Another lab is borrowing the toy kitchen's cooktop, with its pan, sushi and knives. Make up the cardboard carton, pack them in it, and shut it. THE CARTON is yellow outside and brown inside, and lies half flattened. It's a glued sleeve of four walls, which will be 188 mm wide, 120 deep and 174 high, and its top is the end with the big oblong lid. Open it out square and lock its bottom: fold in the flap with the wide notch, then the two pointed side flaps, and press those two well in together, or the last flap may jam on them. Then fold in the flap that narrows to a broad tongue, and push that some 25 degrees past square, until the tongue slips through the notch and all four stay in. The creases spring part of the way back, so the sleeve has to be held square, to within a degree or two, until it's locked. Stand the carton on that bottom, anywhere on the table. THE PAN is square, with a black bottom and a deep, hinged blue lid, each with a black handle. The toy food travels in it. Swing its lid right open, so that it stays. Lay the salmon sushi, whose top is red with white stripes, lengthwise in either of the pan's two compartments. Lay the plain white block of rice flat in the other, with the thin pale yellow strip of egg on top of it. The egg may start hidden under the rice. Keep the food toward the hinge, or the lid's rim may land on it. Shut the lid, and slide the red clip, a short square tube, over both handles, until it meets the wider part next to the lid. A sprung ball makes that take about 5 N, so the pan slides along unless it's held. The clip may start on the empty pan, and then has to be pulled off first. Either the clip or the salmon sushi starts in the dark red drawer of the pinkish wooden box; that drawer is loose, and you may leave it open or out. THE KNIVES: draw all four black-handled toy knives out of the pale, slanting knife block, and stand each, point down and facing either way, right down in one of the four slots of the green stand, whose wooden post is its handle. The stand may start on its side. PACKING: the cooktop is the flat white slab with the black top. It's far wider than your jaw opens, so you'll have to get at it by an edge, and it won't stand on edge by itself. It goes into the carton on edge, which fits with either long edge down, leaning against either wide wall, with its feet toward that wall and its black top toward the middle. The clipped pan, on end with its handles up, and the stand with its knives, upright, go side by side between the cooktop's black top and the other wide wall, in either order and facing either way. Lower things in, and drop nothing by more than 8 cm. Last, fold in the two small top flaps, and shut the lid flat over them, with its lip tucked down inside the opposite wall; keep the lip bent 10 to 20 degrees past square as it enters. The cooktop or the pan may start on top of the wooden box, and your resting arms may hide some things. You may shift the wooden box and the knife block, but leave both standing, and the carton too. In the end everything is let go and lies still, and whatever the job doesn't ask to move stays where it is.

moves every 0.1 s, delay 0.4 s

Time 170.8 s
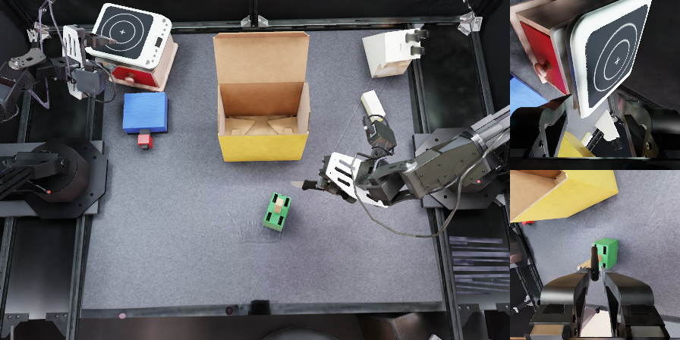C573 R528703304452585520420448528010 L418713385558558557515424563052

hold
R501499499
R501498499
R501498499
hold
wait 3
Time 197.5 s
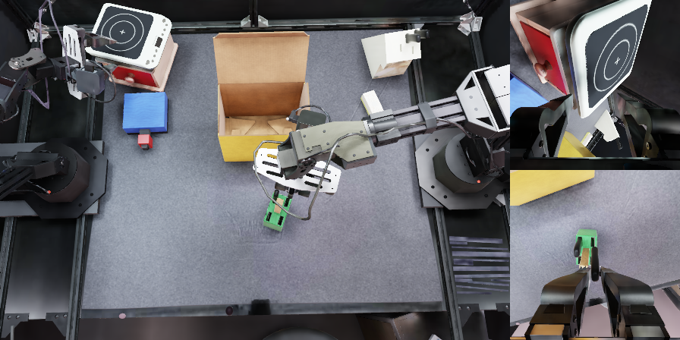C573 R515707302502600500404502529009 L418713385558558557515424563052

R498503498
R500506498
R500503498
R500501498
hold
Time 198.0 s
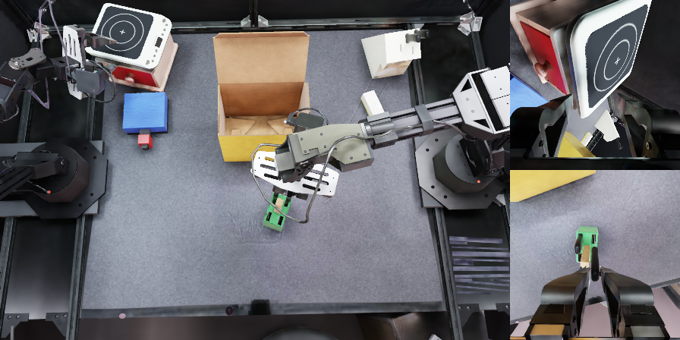C573 R514708301502600499404502529009 L418713385558558557515424563052

R500500497
R500500498
hold
hold
hold
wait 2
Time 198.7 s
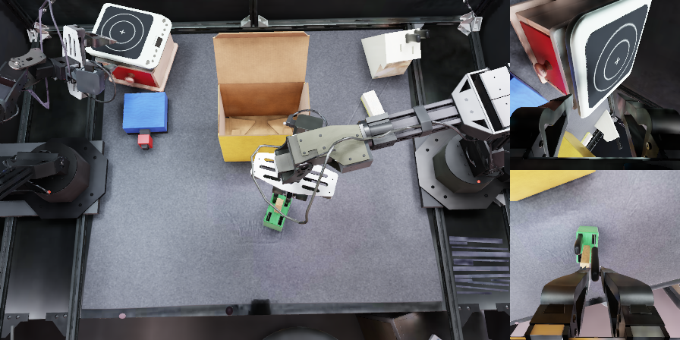C573 R514709301502600499404502529009 L418713385558558557515424563052

R499498501
R497497502
R497498502
R497501501
R497502501
R498503502
R498504501
R499506502
R499508501
R500510502
R499507503
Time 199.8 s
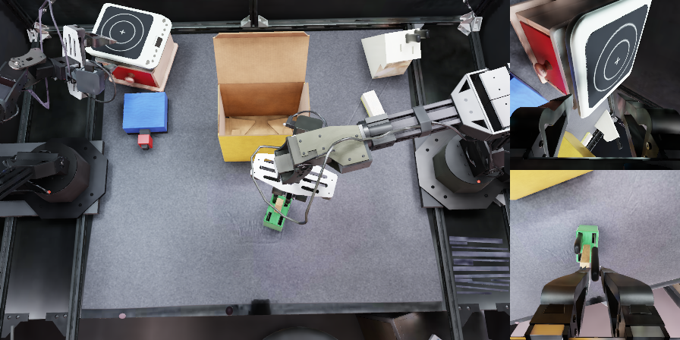C573 R514710300501600498404502529009 L418713385558558557515424563052

R500508503
R500509503
R500509503
R501509503
R500509504
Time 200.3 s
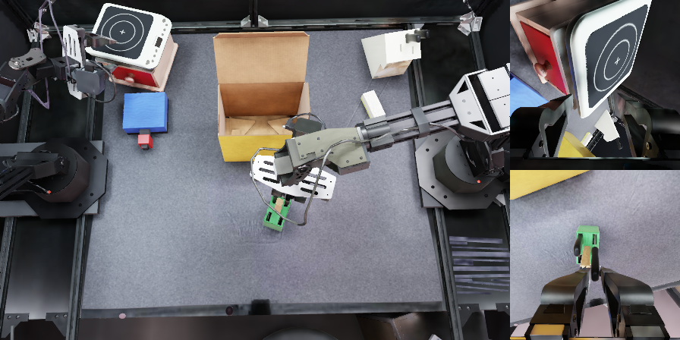C573 R513712300501600498404502529009 L418713385558558557515424563052

R500508504
R500508504501500501492
R501509505
R500507505
R500506505
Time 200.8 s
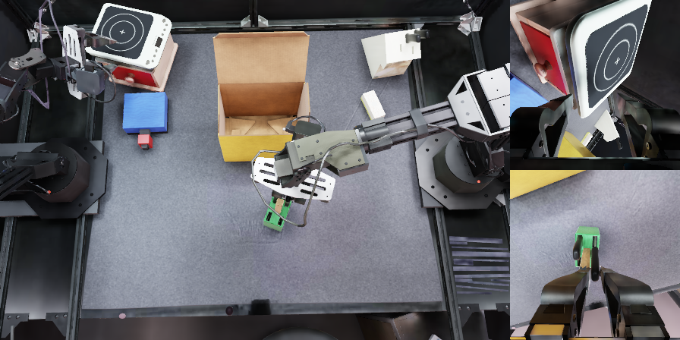C573 R514715300501600498404502529009 L418713385558558557515424563052

R500500500
R500500500
hold
hold
R500501501500500500514
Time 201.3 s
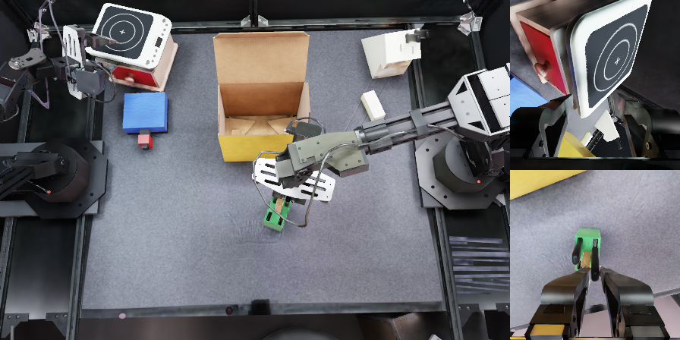C573 R514718301500600499404500529009 L418713385558558557515424563052

R500501500500500499510
R500501501500500500507
hold
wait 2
R500490501499500503500
R500479502499500505500
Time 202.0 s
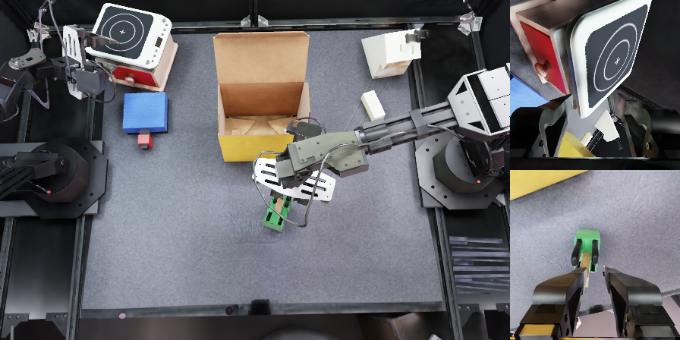C573 R514718301500600499404501529019 L418713385558558557515424563052

R507468509500495509500
R514461516501490512500
R522467523502488511500
R526477529504489508500
R528484532505489506500
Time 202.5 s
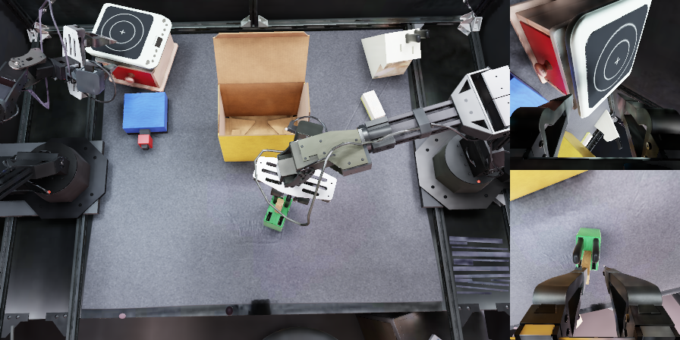C573 R514715301498600498404498529019 L418713385558558557515424563052

R519490522503493504500
R520491522503494504500
R524494525504492504500
R528492530506491506500
R519494522504494504500
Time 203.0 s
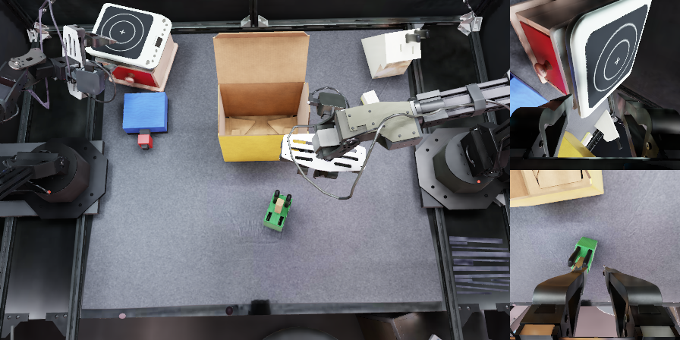C573 R523705311486599500402486512019 L418713385558558557515424563052

R519495522505494504500
R523496526506493504500
R528495531507493506500
R519496523505496504500
R520497522506496504500
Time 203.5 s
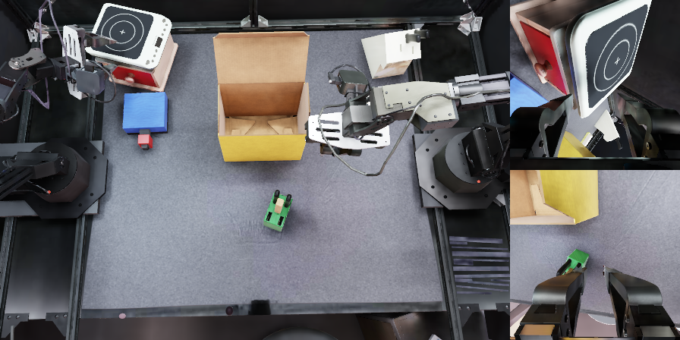C573 R533702321480598504402480500019 L418713385558558557515424563052

R523497524507494504500
R527496531509495505500
R519498523506498503500
R519498522507498503500
R523498526509497504500
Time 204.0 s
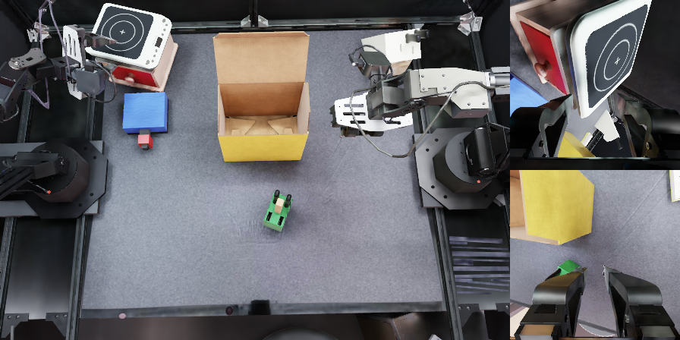C573 R543700331472596509404473489019 L418713385558558557515424563052

R528497531511497504500
R519498524508499503500
R519499523508500502500
R522499525510500501500
R528498531513501501500
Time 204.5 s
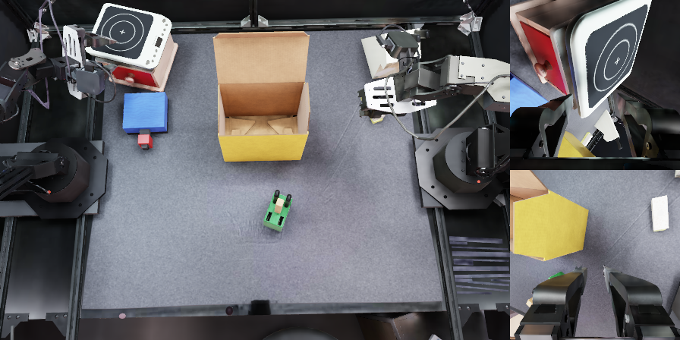C573 R553698342464591519407467481019 L418713385558558557515424563052

R519499523509501501500
R519499523509502499500
R522498526510502498500
R528497532513504497500
R520498524509503498500
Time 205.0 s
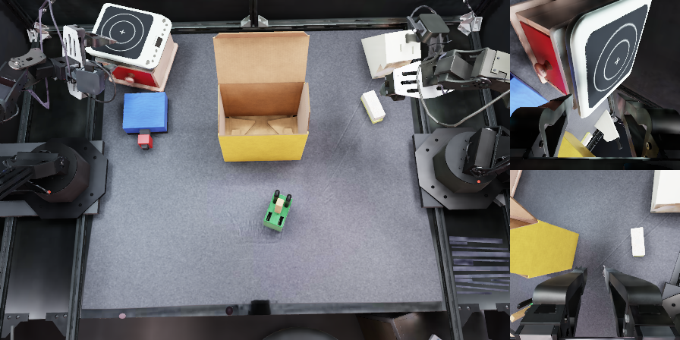C573 R563696353459586532409466476019 L418713385558558557515424563052

R519499523508503496500
R523499526509504494500
R528498531510506493500
R520498523507504494500
R519502523505504492500
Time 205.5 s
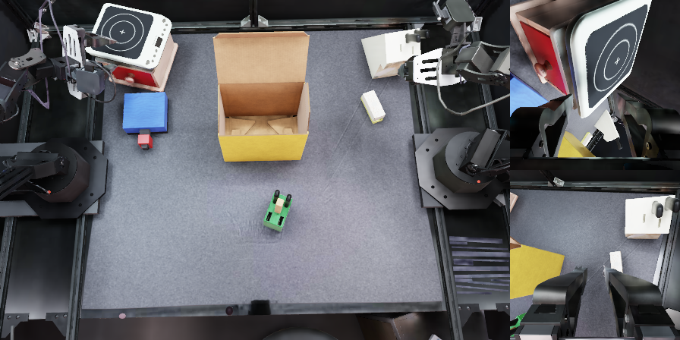C573 R572694364462580546408470475019 L418713385558558557515424563052

R519503525504503490500
R522504528504504489500
R518505524502504490500
R510507519499502492500
R504510516497501493500
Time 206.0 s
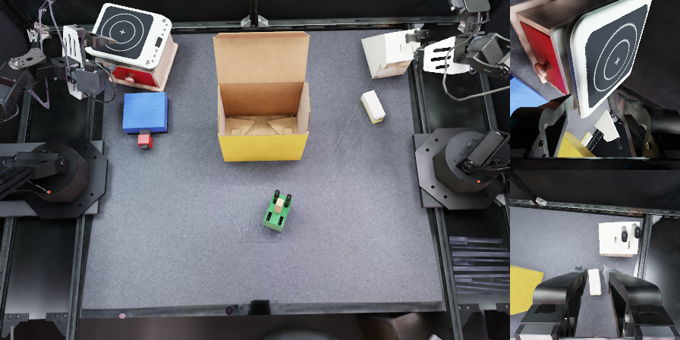C573 R582693374471576558404482477019 L418713385558558557515424563052

R501509515496501494500
R500507513497500496500
R500504512498500496500
R500503512498501497500
R499503511498501497500
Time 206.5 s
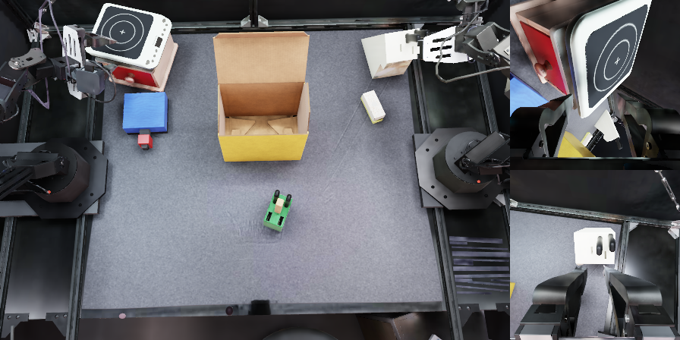C573 R588697382484579559402494481019 L418713385558558557515424563052

R499503511498501497500
R500502510499500497500
R499499508
R499497507
R498496506
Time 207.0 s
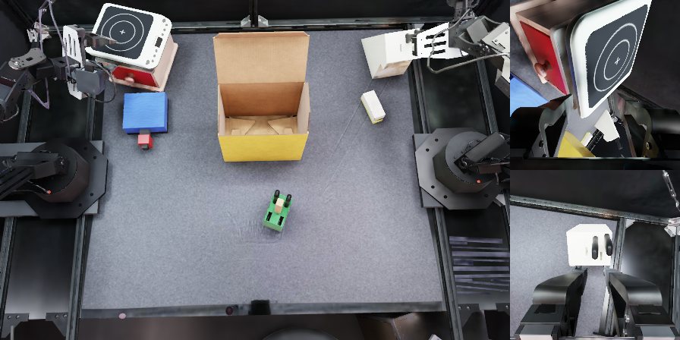C573 R589701385489582556402499482019 L418713385558558557515424563052

R498497506
R498497506
R499497505
R499497504
R500499503
R499499502
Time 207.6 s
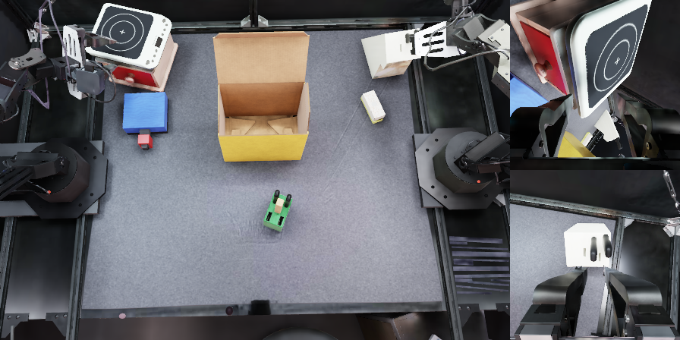C573 R589702386490583555402500482019 L418713385558558557515424563052

hold
hold
hold
R499504503
R498509505
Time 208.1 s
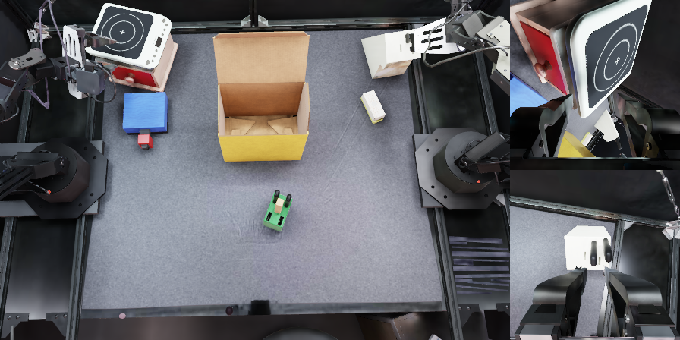C573 R589701387490583556402501482019 L418713385558558557515424563052

R499513507
R500516505
R502514503
R502513501
R502512501
R502513502
R503512501
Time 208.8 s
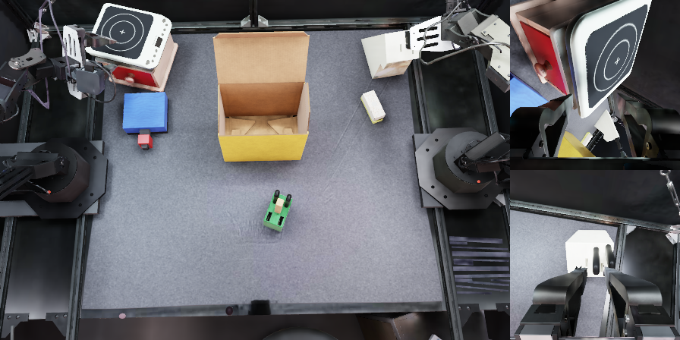C573 R587703390489582557402500482019 L418713385558558557515424563052

R503511500
R502510500
R504509499
R504507497
R503506497
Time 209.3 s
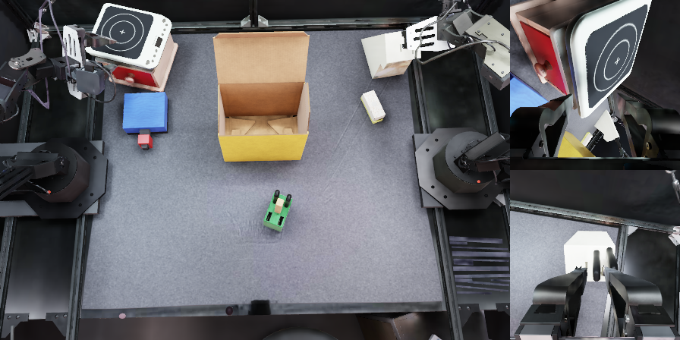C573 R587706392489582557402500482019 L418713385558558557515424563052

R503507496
R503506497498501499482
R502504497499500499482
R501503498499500500492
R501502498499500500492
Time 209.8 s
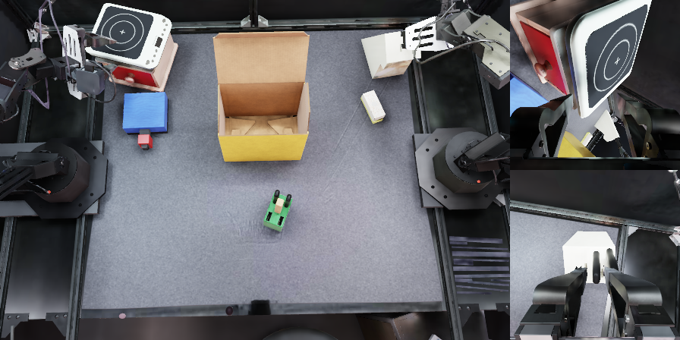C573 R587707392490582556402500482019 L418713385558558557515424563052

R501503498499500500492
R502502498
R502501498
hold
hold
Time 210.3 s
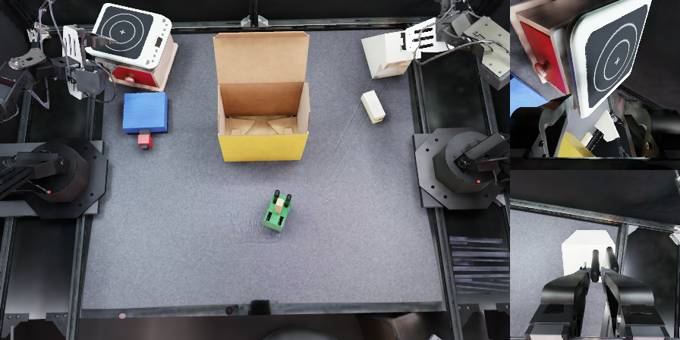C573 R587707392490582556402500482009 L418713385558558557515424563052

hold
hold
hold
hold
hold
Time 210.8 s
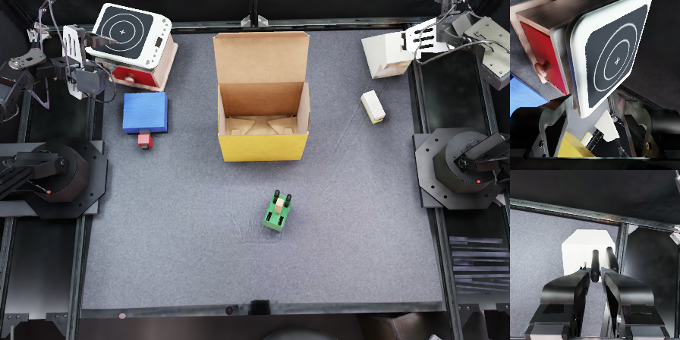C573 R587707392489582556402500482009 L418713385558558557515424563052

hold
R501491495504499502492
R502483489508498504491
R501475486512497507491
R499469487514496508491
R498468487514496508491
R497468487514496508491
R494467485515493508491
R492466485515491508491
R480470486512485504491
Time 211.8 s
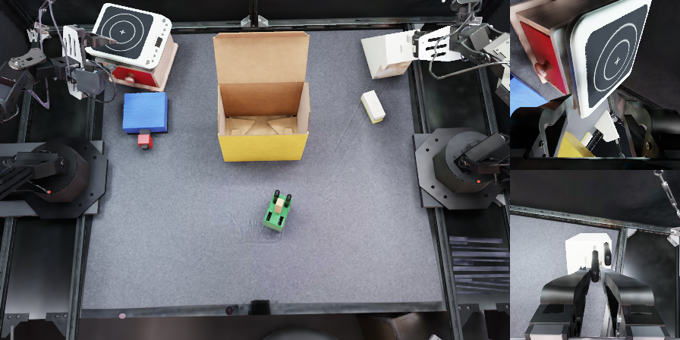C573 R589701386483575564402495480010 L418713385558558557515424563052

R470477488508481499492
R461484491504478494492
R457487495502478492492
R455492498500479490492
R454494498500480489492
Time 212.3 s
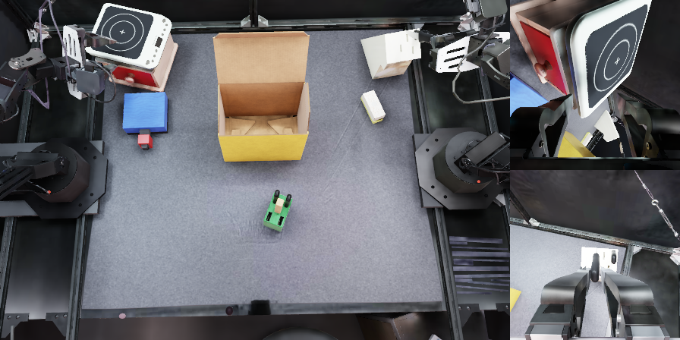C573 R587690380469561573406492467009 L418713385558558557515424563052

R455495494501480490492
R456495489502479491492
R461494482503478493492
R465494476504477495492
R473493470505477497492
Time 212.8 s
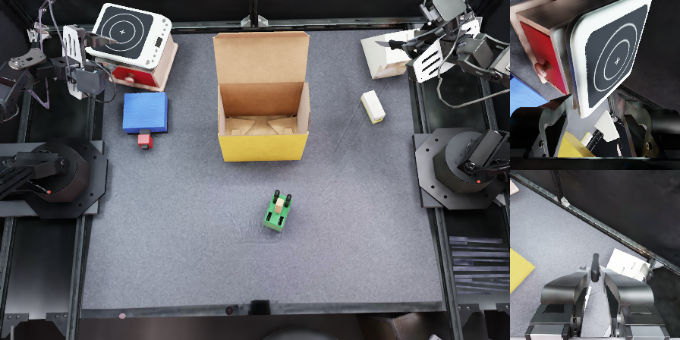C573 R571690375459568561420506440009 L418713385558558557515424563052

R477493466506477499492
R483493463506477500492
R489497461506477500492
R492497461506477501492
R493497461506476502492
